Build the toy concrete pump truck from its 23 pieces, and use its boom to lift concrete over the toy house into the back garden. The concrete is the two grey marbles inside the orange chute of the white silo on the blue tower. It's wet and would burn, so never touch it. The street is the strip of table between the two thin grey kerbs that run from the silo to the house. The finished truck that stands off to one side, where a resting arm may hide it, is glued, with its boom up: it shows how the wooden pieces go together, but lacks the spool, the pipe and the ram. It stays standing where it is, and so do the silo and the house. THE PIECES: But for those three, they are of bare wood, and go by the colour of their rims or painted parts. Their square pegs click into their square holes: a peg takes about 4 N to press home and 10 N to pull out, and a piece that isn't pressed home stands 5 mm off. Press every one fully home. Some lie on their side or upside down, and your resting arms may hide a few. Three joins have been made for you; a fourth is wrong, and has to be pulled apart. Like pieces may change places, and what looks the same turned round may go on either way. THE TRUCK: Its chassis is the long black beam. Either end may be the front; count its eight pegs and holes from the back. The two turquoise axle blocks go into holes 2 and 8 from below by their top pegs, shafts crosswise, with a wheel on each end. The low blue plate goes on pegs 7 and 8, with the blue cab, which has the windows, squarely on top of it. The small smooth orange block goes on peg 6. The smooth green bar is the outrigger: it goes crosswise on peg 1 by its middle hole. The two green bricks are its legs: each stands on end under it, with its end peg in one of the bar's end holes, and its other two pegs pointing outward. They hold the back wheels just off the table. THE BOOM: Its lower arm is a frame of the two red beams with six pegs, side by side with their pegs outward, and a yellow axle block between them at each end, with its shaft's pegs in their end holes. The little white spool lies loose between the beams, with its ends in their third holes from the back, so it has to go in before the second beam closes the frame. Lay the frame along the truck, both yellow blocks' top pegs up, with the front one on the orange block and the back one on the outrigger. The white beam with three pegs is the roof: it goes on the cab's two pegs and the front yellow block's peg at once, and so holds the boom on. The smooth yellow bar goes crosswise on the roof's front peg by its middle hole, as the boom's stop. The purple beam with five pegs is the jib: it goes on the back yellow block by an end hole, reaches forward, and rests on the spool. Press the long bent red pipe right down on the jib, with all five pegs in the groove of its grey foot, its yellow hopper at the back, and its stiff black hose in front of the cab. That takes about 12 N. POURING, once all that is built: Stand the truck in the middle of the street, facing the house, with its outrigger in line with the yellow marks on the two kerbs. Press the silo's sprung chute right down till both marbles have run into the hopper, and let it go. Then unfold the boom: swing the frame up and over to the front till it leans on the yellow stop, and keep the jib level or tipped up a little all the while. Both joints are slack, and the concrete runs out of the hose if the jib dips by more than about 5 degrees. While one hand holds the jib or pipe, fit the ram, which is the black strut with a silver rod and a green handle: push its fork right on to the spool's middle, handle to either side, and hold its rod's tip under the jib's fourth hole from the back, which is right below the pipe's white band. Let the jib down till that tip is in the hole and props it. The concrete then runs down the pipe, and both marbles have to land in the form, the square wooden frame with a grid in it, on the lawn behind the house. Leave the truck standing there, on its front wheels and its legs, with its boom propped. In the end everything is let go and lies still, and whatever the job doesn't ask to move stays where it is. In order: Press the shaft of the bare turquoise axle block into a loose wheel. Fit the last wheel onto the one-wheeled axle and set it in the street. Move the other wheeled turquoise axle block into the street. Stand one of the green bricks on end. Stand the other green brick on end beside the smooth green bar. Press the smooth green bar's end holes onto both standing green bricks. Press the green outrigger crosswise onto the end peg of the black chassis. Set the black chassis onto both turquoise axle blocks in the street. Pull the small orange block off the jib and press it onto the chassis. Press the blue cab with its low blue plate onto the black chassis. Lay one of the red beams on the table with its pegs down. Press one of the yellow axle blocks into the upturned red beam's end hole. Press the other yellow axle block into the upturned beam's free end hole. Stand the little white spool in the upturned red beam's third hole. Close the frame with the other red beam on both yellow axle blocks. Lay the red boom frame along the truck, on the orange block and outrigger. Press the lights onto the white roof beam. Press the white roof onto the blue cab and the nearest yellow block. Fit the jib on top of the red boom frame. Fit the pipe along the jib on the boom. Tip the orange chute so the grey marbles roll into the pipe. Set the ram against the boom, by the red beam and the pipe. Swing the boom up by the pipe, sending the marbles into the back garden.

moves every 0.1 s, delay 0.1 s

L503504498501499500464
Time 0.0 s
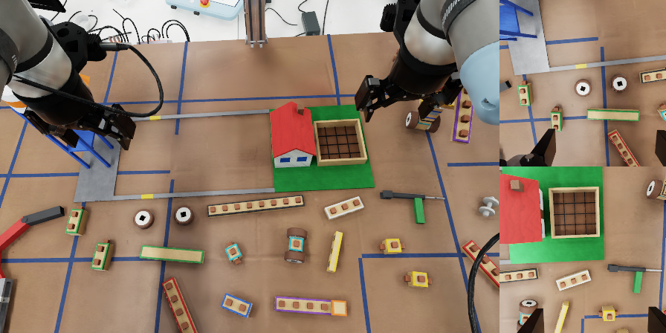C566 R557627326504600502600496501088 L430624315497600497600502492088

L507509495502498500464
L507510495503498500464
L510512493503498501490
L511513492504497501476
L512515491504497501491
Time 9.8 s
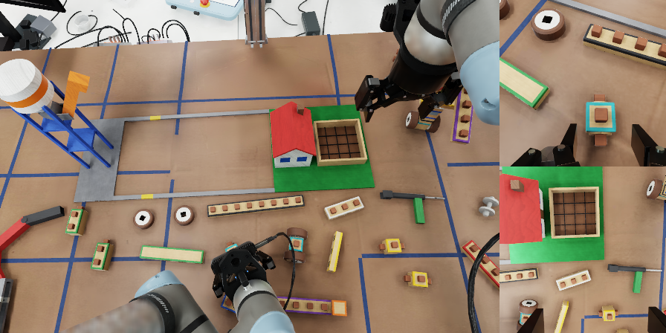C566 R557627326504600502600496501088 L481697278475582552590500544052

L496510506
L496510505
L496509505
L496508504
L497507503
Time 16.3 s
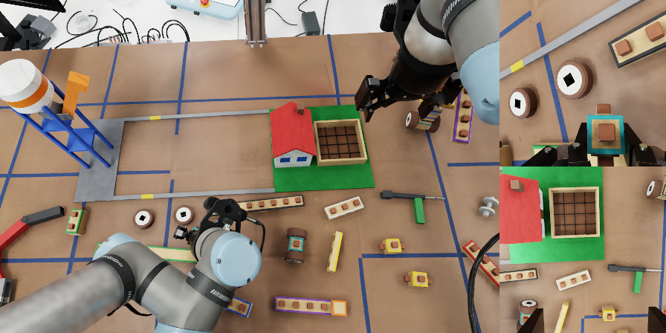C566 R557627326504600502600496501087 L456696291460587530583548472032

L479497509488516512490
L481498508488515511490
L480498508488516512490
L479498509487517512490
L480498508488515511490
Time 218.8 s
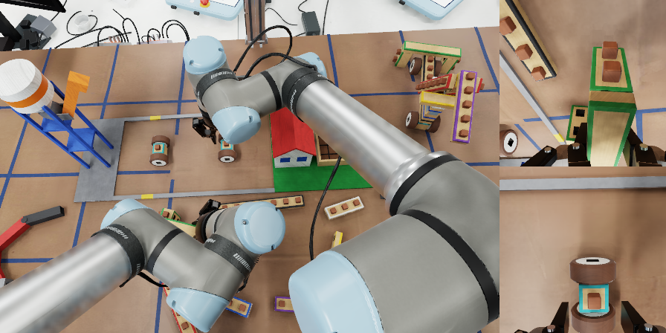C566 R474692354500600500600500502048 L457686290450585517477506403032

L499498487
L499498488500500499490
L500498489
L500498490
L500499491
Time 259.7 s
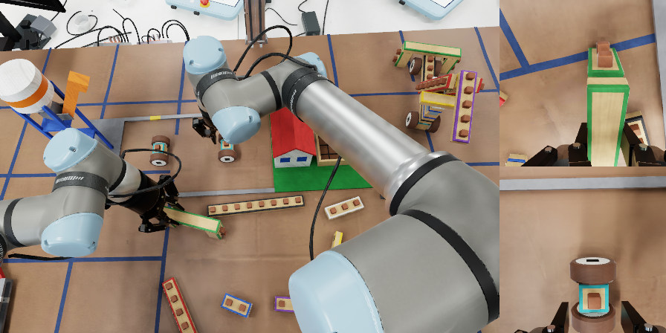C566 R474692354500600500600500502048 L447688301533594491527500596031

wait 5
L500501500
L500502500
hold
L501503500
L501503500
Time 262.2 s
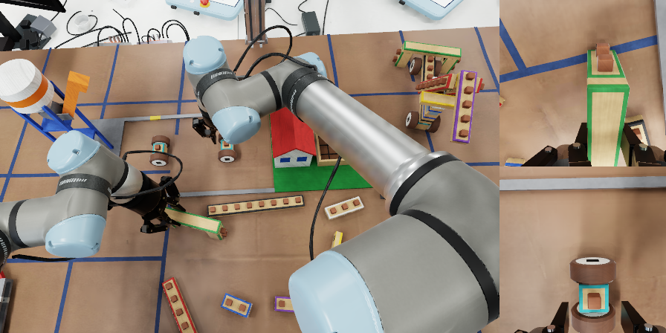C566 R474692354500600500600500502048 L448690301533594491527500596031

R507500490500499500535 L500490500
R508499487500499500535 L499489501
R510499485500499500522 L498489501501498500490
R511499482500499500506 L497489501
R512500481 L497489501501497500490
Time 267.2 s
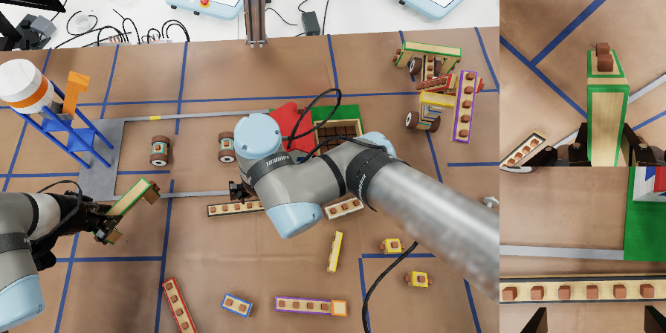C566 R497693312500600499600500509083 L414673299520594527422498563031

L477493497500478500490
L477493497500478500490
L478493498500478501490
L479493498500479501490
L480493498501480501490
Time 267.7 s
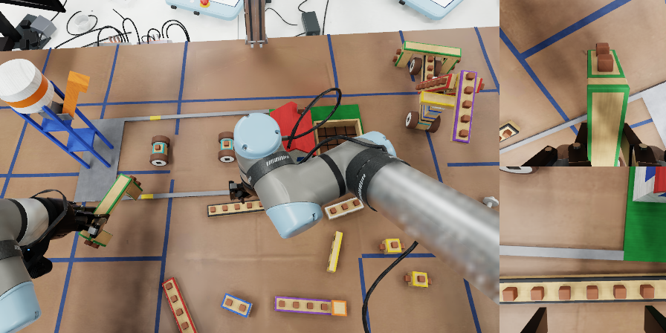C566 R497693312500600499600500509083 L407671299513594531410498543031

L483494498501483500490
L484495498501485500490
L485495498501486500490
L486496498500487500490
L487496499500488500490
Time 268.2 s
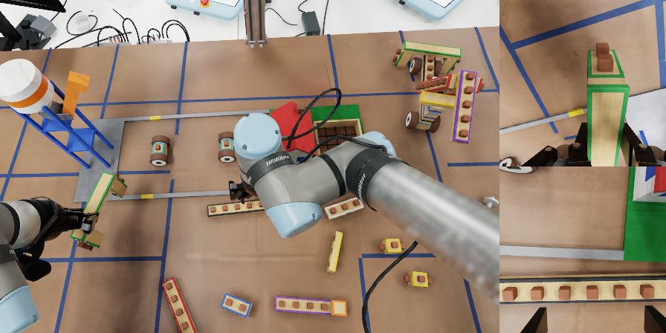C566 R497693312500600499600500509083 L402670298507594533404497527031

L488496499500489500490
L489496499500490501490
L490496499500491501490
L491496500501491501490
L491496500501492501490
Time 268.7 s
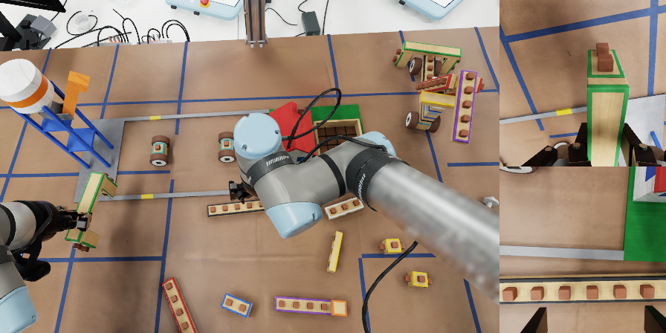C566 R497693312500600499600500509083 L399669298503594533401497516031

L492496500501493500490
L493497500500493500490
L494498499500494500490
L494498499500495500490
L494497500500495500490
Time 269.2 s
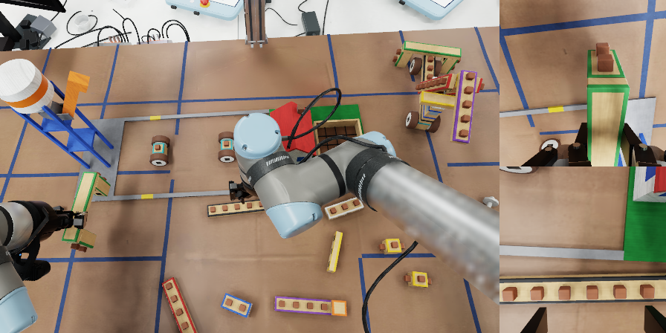C566 R497693312500600499600500509083 L397668297500594534400497508031

L495497500501496500490
L495497500501496500490
L495497500501496501490
L496498500500496501490
L496498500500496501490
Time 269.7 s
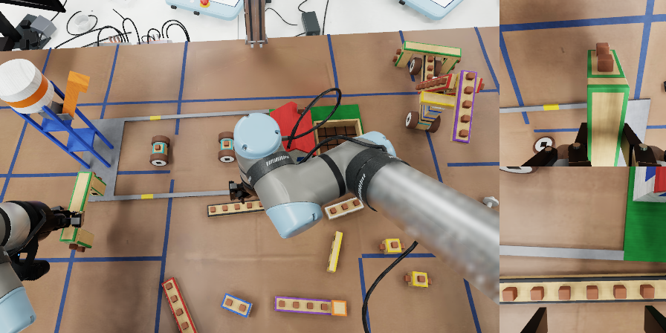C566 R497693312500600499600500509083 L395668297499594534400497504031

L496498500500496500490
L496498500500496500490
L496498500500496500490
L496498500500496500490
L496498500
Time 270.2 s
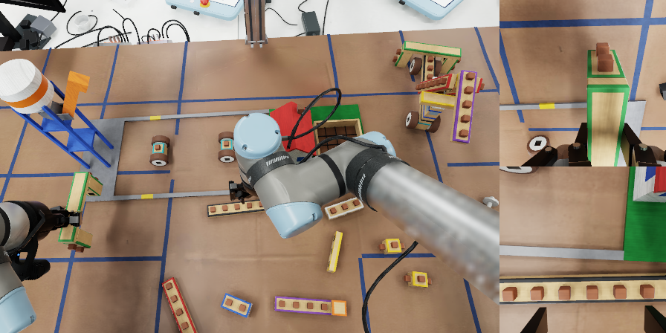C566 R497693312500600499600500509083 L394667297497594534400497500031

L497498500
L498498501
L499499501
hold
hold
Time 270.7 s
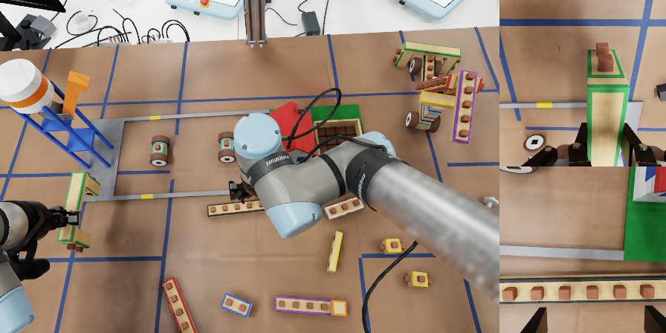C566 R497693312500600499600500509083 L394667297496594534400497498031

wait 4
R500502500
R500505500
R500510500
R500513500
R500515500
R500515500
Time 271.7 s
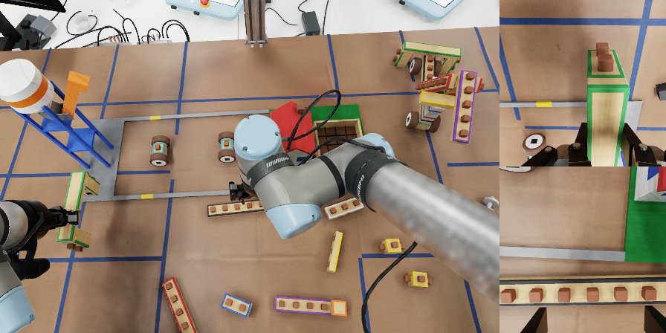C566 R497694312500600500600500509083 L394667297496594534400497497031

R500514500
R500514500
R500513500
R500512500
R500510500
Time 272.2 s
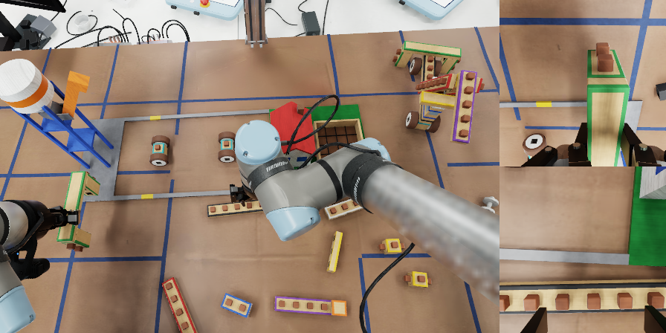C566 R497699312500600500600500509083 L394667297496594534400497498031

R500509500
R500508500
R500507500
R500507500
R500506500
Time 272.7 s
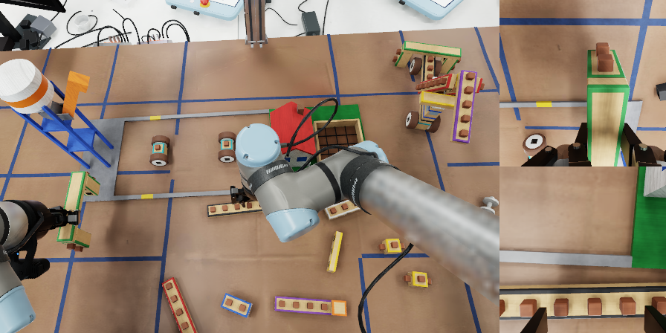C566 R497701312500600500600500509083 L394667297496594534400497498031

R500506500
R500506500
R500505500
R500505499
R500505499
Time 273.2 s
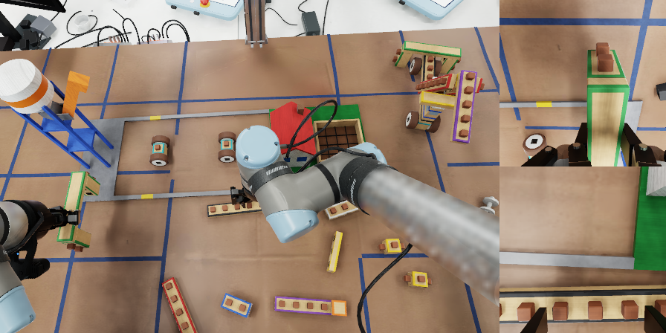C566 R497703312500600500600500509083 L394667297496594534400497498031

R500505499
R500505500
R500505500
R500505500
R500505500
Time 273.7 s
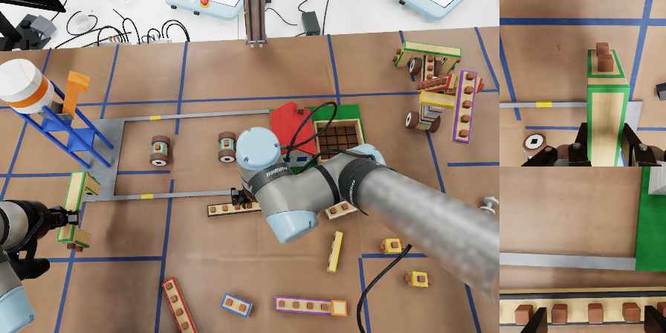C566 R497704312500600500600500509083 L394667297496594534400497498031

R500505500
R500504500
R500502500
R500501500
R500501499
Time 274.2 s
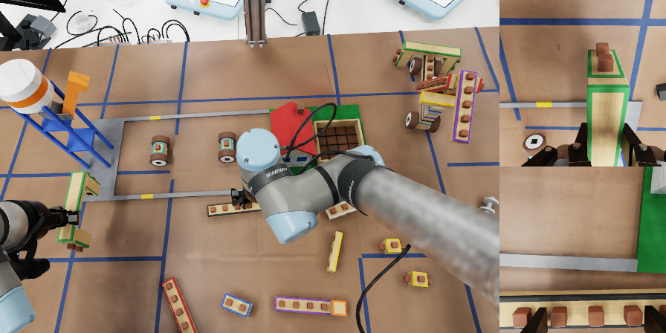C566 R497705312500600500600500509083 L394667297496594534400497498031

R500501499500500500460
R500501500500500500460
R500500500500500500460
hold
R500500500500500500460
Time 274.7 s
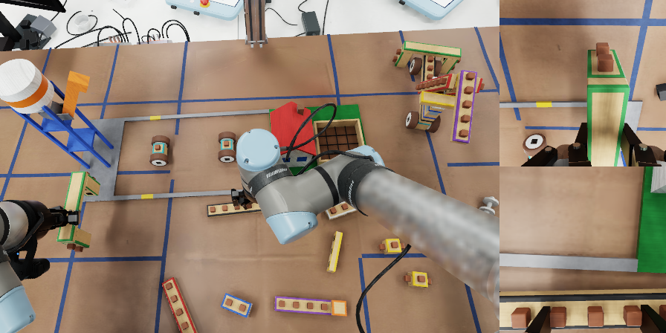C566 R497705312500600500600500509077 L394667297496594534400497498031

R500500500500500500460
R500500500500500500460
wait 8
R500495500
R500489500
R495479504
R489470509
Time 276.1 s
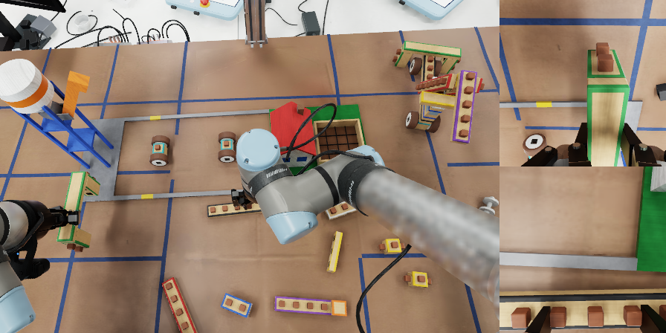C566 R497705312500600499600500509077 L394667297496594534400497497031

R485472513
R483477515
R482483516
R481488517
R481491516
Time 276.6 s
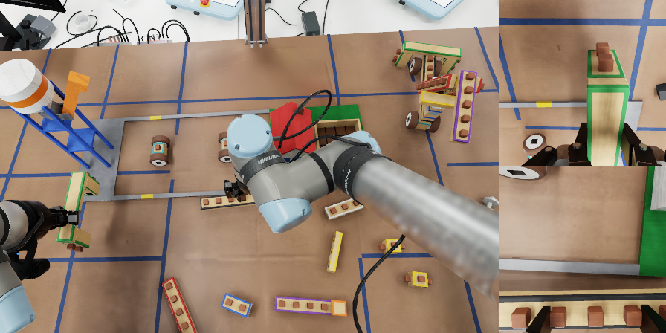C566 R493698315500600499600500509077 L394667297496594534400497497031

R481492516500501500490
R481493516
R485494513
R485495513
R485495514
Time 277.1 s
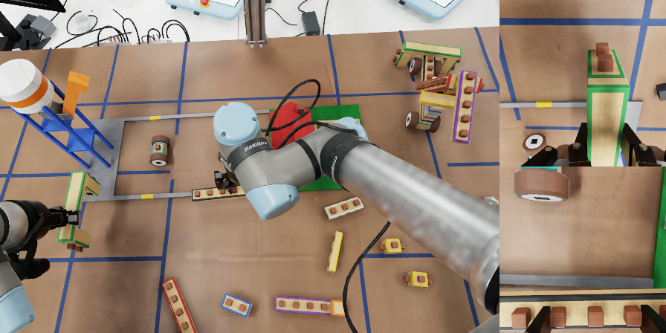C566 R488696320500600499600500508077 L394667297496594534400497497031

R483495515
R482495515501501500490
R481495516
R481495516
R481495516
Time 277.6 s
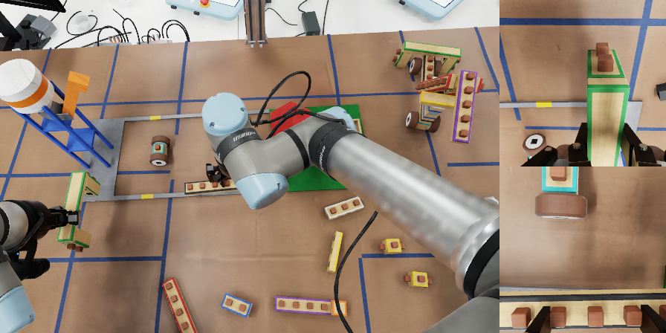C566 R483694324500600499600500507077 L394667297496594534400497497031

R481494516
R481494516
R481494516500501500490
R481495516
R481495516
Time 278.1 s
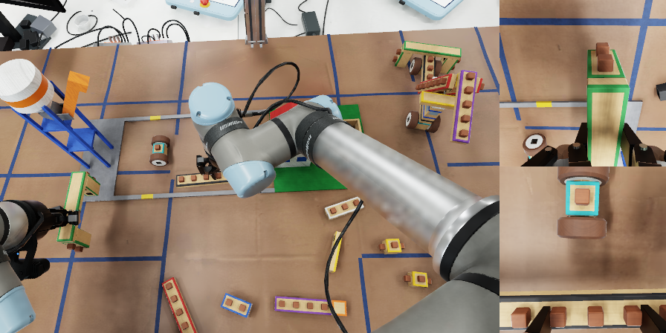C566 R478693329500600500600500507077 L394667297496594534400497497031

R481495517
R481495517
R481494517
R481494516500501500490
R481494516
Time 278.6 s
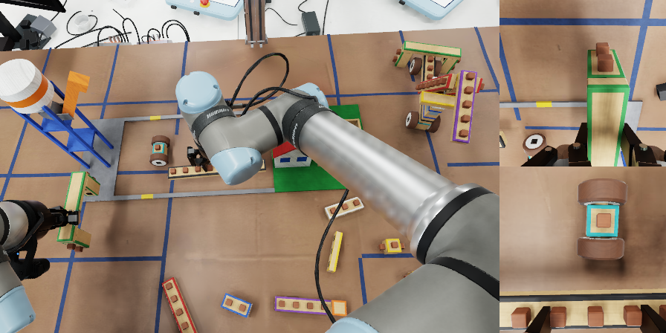C566 R472692334500600500600500506077 L394667297496594534400497497031

R481495516
R481495516
R481495516
R481495516
R481494516500501500490
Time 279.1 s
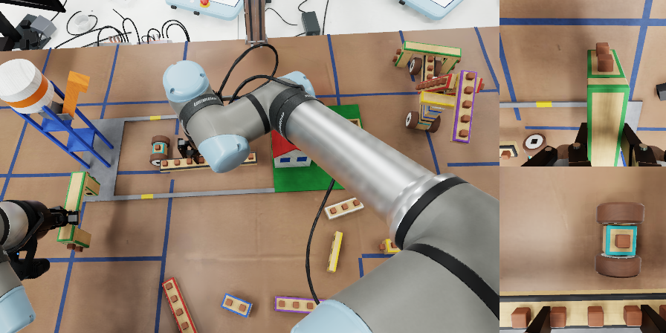C566 R467690339500600499600500505077 L394667297496594534400497497031

R481494516
R481494516
R482495516
R482495515
R483495514
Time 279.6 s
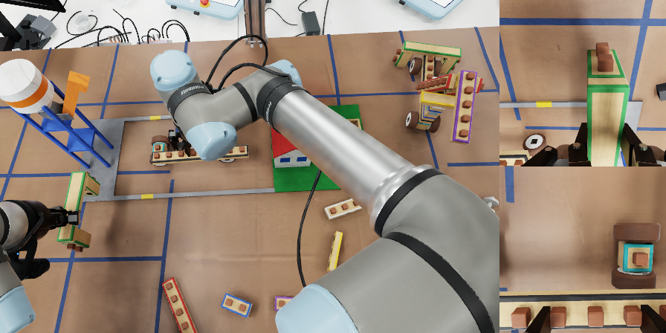C566 R461689344500600499600500505077 L394667297496594534400497497031

R484496513500501500490
R486496512
R487496511
R488496510
R489497509
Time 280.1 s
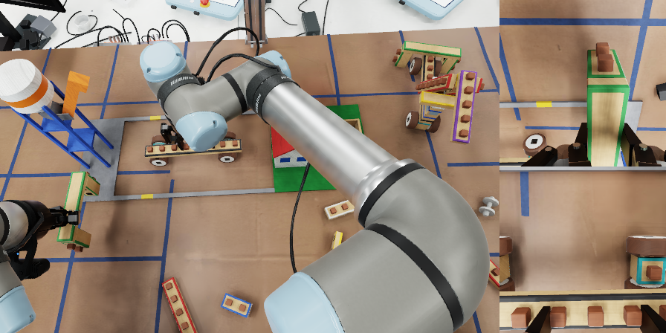C566 R457688347500600499600500504077 L394667297496594534400497497031

R490497508
R491497508
R492497507
R493497506
R494498506
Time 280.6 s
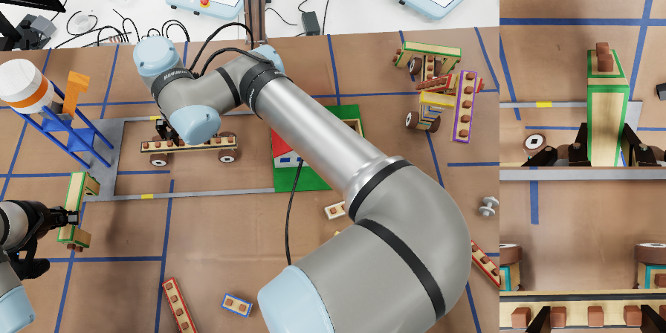C566 R454687350500600499600500504077 L394667297496594534400497497031

R495498504
R495498504
R496498504
R496498504
R496499504
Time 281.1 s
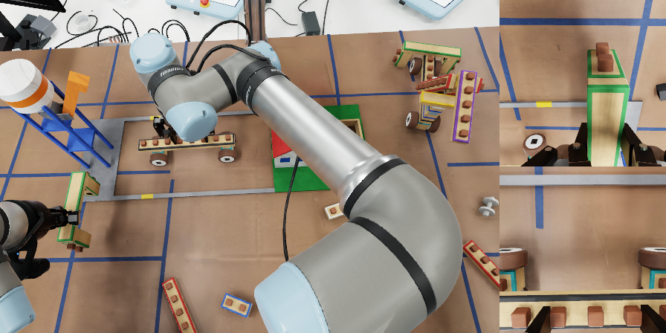C566 R452687351500600499600500504077 L394667297496594534400497497031

R496499503
R496499503
R496498503
R496498503
R496498503500501500490
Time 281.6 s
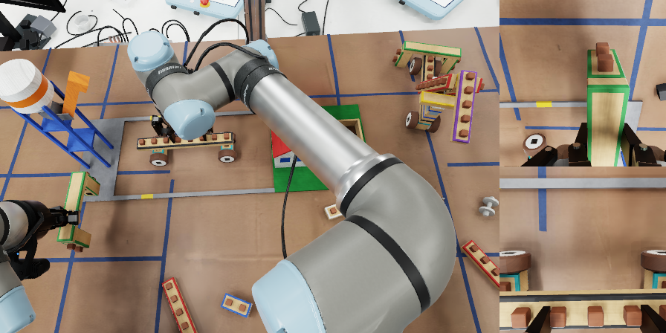C566 R451687352500600499600500504077 L394667297496594534400497497031

R497498503
R497499503
R497499503
R496499503
R497499503
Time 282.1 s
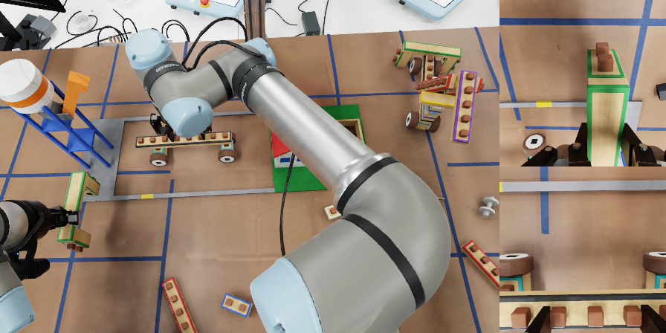C566 R451686353500600499600500503077 L394667297496594534400497497031

R498499502
R498499501
hold
hold
hold
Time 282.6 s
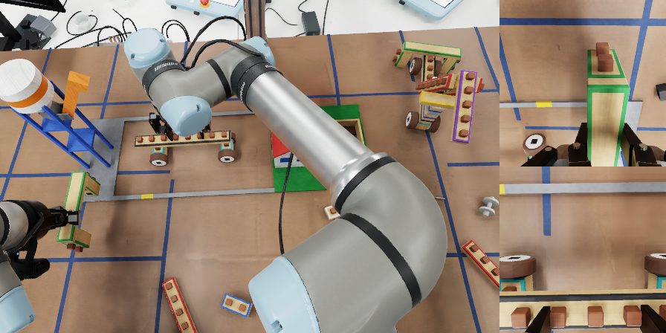C566 R450686353500600499600500503077 L394667297496594534400497497031

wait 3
R501502500
R501504500
R501504500
R501505500
R501506500
R501507499
R501507499
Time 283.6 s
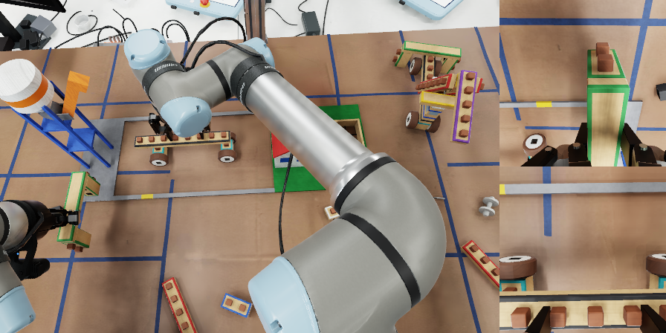C566 R450687354500600499600500503077 L394667297496594534400497497031

R501507499501501500490
R501506500
R501505500
R501504500
R501503500
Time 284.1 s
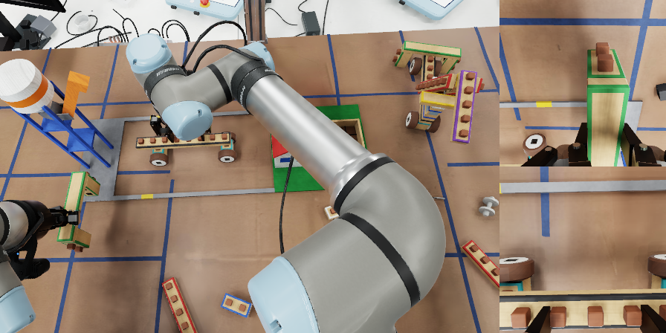C566 R450689353500600500600500502077 L394667297496594534400497497031

R501503500
R501503500
R501504500
R501503500
R500504500
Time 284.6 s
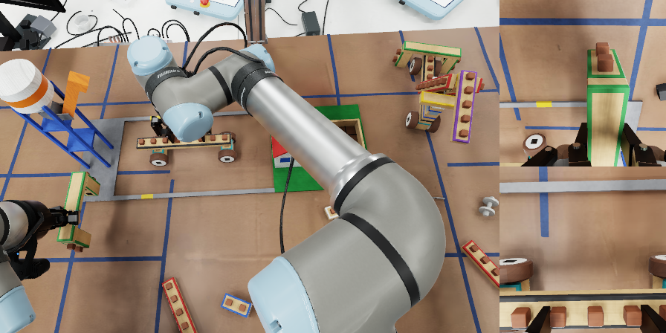C566 R450690353500600500600500502077 L394667297496594534400497497031

R500504500
R501505500
R501505499
R501504499
R501503499
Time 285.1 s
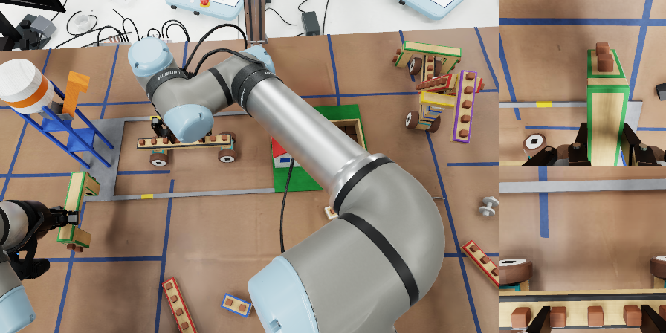C566 R450691353500600500600500502077 L394667297496594534400497497031

hold
hold
hold
hold
hold
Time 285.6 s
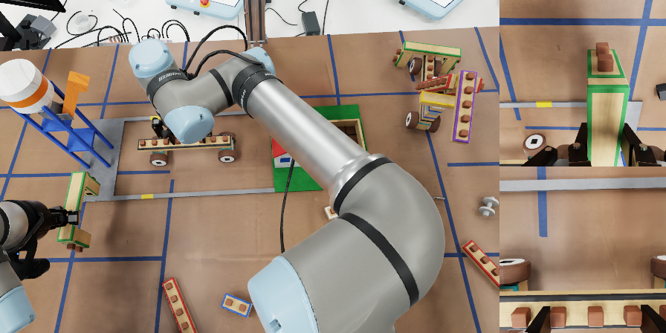C566 R450692353500600500600500502077 L394667297496594534400497497031

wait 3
R500500501
R499501501
R499502501
R499503501
R499504501
R499505501
R500505500
R500505500
R500505500
R500506500
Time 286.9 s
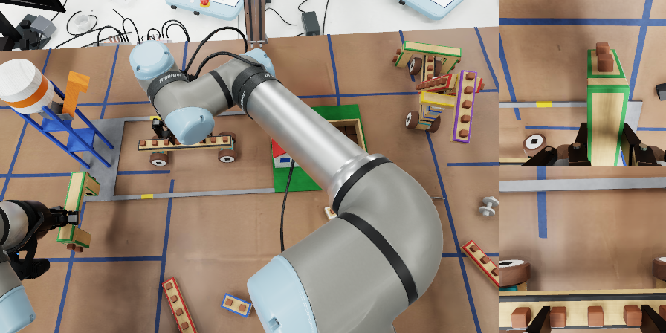C566 R450693353500600500600500502077 L394667297496594534400497497031

R500506500
R500506500
R500506499
R500506499
R500506499
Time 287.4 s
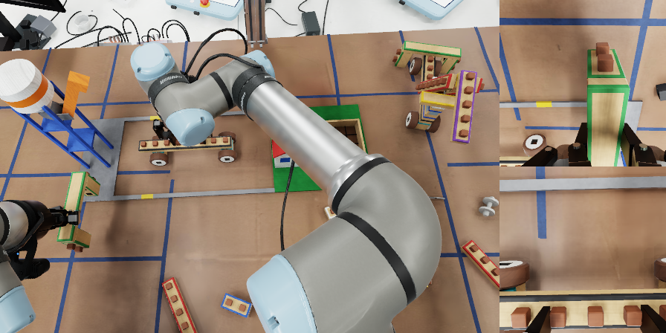C566 R450694354500600500600500502077 L394667297496594534400497497031

R500506499
R500507499
R501507499
R501506499
R501505499
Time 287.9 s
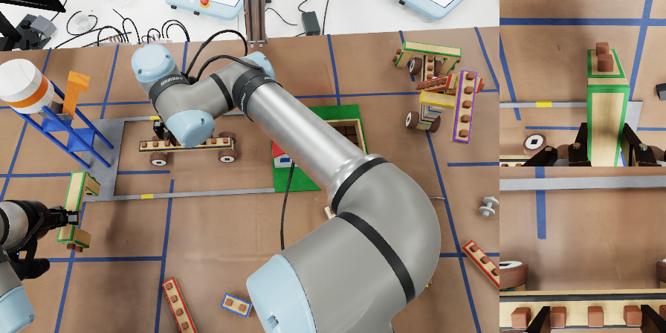C566 R450695354500600501600500502078 L394667297496594534400497497031

R500504499
R500504499
R501503499
R501503499
R501503499
R501503499
R501504499
R501504499
R500504499
R500505499
R500505499
R500505499
R500505499
R501505499
R501505499
R501505499
R501505499
R501505499
R501505499
R501505499
R501504499 L502496504
R501504499499500501490 L504493509
R501504499 L504492510
R501503499 L506491513
R501503499 L507490515
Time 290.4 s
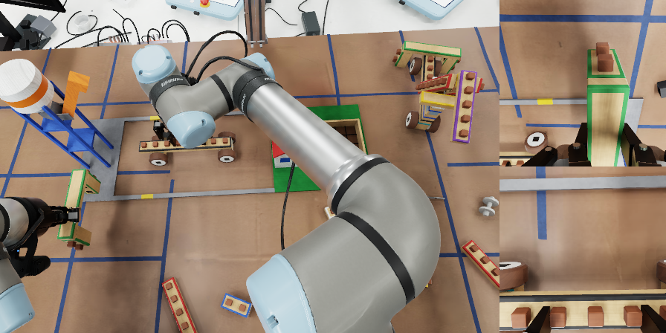C566 R450695354499600501600501502078 L394666299496594534400497497031

R501502499 L508489517
R501502499 L509488518500500501490
R501501499499500501490 L509487519
R501501499 L509487520
R501500499 L509488519
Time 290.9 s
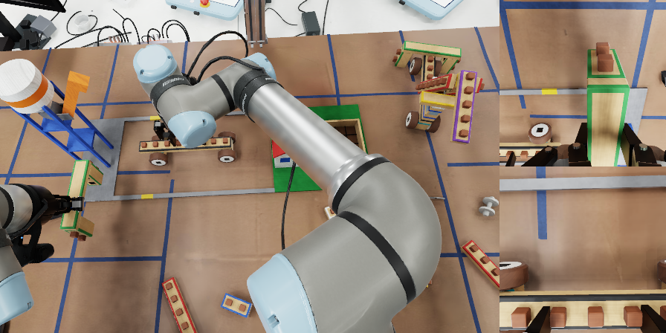C566 R450695354499600501600501502078 L397663304496594534400497497031

L509490519
R501500499499500502490 L510492520
R501499499 L510493521
L510494522
R501499499 L510494522501500501490
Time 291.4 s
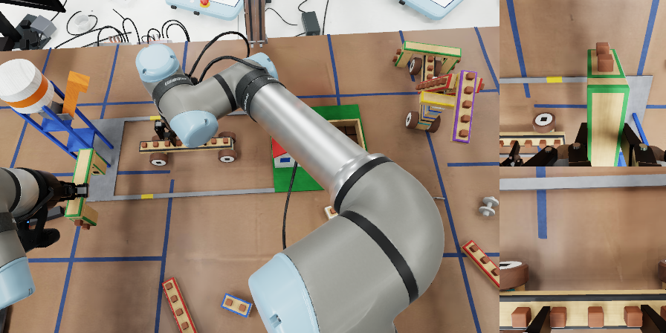C566 R450695354498600500600502502077 L400660309496594534400496497031

R501499499 L511494522
R501498499500500502490 L511494522
L510495520
R500498500 L510496520
L510498521
